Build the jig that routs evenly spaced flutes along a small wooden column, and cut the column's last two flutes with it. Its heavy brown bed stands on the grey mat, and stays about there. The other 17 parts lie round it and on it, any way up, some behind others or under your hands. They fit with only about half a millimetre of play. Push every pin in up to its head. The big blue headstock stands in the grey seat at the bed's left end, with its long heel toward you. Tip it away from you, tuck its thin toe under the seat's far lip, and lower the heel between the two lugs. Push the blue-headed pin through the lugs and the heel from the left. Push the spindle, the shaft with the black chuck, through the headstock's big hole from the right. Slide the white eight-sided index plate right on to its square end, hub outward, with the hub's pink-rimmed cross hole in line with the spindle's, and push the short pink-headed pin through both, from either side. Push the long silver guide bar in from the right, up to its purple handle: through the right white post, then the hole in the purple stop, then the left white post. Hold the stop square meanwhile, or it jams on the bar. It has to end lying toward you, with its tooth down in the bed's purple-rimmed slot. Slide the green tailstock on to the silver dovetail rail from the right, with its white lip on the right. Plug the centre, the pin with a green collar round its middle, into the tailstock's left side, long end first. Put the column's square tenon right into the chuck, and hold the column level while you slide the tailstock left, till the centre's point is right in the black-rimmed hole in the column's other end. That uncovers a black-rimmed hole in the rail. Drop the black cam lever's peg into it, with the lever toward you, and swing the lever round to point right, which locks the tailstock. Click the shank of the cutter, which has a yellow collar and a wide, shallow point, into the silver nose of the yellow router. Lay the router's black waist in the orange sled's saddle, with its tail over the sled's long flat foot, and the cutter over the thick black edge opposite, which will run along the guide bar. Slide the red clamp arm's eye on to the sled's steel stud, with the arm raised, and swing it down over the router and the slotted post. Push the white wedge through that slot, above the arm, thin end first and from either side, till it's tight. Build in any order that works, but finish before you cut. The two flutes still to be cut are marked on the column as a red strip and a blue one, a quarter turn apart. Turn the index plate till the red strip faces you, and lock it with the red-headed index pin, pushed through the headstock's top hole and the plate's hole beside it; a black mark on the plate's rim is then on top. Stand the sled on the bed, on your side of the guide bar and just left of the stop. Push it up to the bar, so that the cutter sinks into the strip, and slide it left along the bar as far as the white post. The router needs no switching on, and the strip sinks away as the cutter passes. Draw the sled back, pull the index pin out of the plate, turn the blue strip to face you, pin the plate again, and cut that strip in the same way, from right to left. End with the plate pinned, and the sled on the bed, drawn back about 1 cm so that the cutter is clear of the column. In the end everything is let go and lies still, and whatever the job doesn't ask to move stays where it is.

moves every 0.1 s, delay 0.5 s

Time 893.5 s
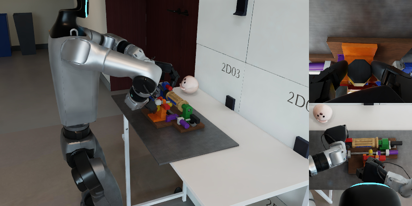C524 R496616499555579526458500591033e494563437 L512608532522596481590488542030e454562543

hold
hold
hold
R495499497 L501491500
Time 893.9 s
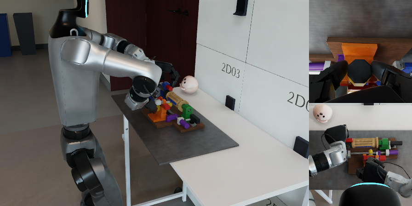C524 R496616499555579526458500591033e494563437 L513608531522596481590487541030e454562544

R489499495 L501481499
R485499493 L495471504501501501500
R484499493 L488469508502503503500
R489499495 L488479507501502503500
R494499498 L483488509503505503500
R498499500 L476492515505507504500
L474487522507508503500
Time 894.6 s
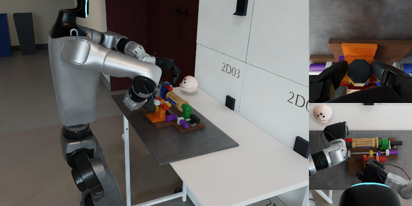C524 R494616498555580525458500591033e494563437 L513601532524595483590484540030e454558545

L482493512505507503500
L485496508504507503500
L486497508503506503500
L486496511504505502500
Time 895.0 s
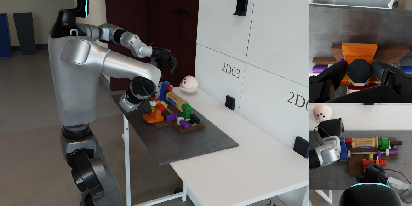C524 R491616497555580525458501591033e494564436 L509594536523596486591484537030e450552548

L488498507503504502500
L490499506502503502500
L492499505501503502500
L493500505501503502500
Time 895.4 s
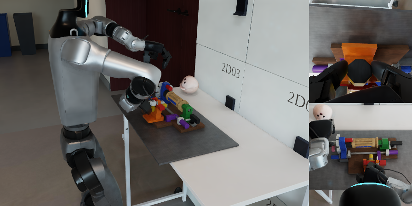C524 R491616497555579525458500591033e494564436 L503589542520598491594483529030e442546552

L494500505502502502500
L493500505502502502500
L494500505
L495502503
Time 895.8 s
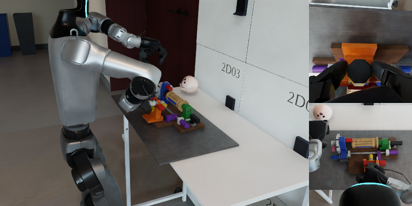C524 R491615497555579526458500591033e494564436 L499587546519598494595483525030e437542554

L497503501
L498503501
L498503501
L499503501
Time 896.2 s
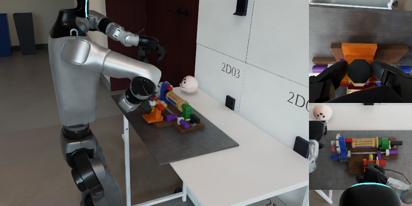C524 R491615497555579526458500591033e494564436 L497586547519598496596483521030e434541554

L499503501
L499503501
L499502500
L500502501
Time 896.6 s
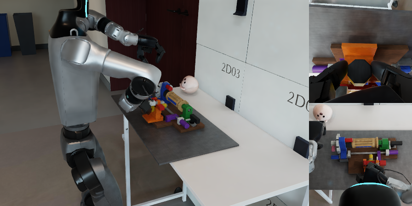C524 R491615497555579526458500591033e494564436 L496585548518598496596483521031e433540554

hold
hold
hold
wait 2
Re503494513
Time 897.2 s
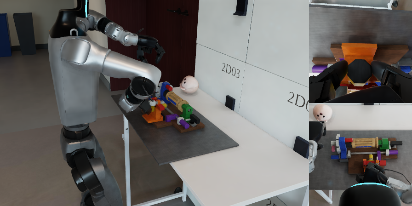C524 R491615497555579526458500591033e494564437 L496586548517598496596484521031e433541554

Re505490522
R501501498
R503504494499503500490
R503501497
R501499501
hold
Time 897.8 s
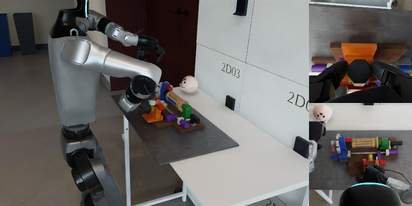C524 R491615498555579527456500590033e494564438 L496586548517598496596484521031e433541554

hold
hold
hold
hold
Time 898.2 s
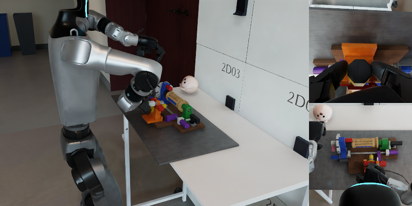C524 R491616497555580526458499591033e495562441 L496586548517598496596484521031e433541554

hold
R507500503
R513500504
R513500504
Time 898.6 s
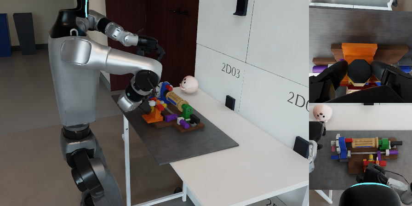C524 R491616497555579526458500591033e495562442 L496586548517598496596484521031e433541554

R513499504
R512499504
R513500503
R509500502
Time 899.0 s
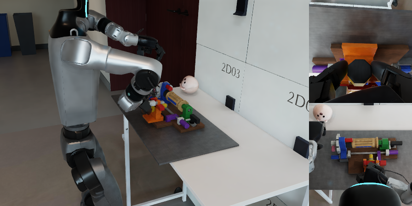C524 R492616497555579526457500590033e495562442 L496586548517598496596484521031e433541554

R508500501
R508500501
R508499501
R509499501
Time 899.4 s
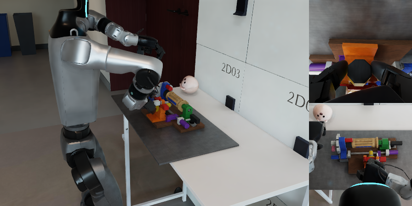C524 R496616499555579527457500590033e495561441 L496586548517598496596484521031e433541554

R509500500
R510500501
R508500500
R506500499
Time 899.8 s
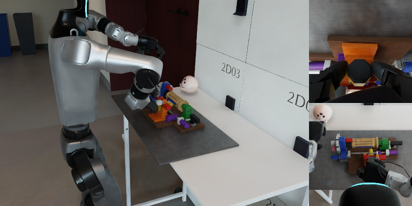C524 R497616499555579527456499590033e495560441 L496586548517598496596484521031e433541554

R504500499
R504500499
R504500499
R504500499
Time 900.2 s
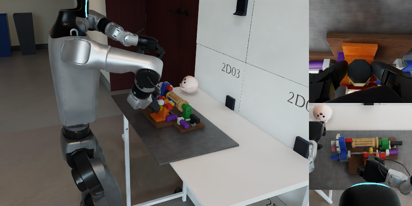C524 R499616500555579528456499590033e495560441 L496586548517598496596484521031e433541554

R503500499
R503500499
R502500499
R502500499
R502500499
R502500499
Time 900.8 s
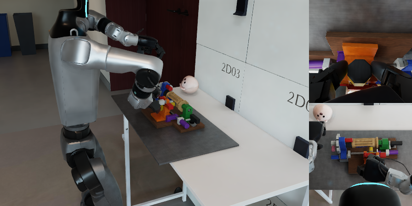C524 R499616500555579527456499590033e495560441 L496586548517598496596484521031e433541554

R502500499
hold
R501501500
R501502500
R500502502
R498502504
R498501505
R497500506
R497500508
R496500510
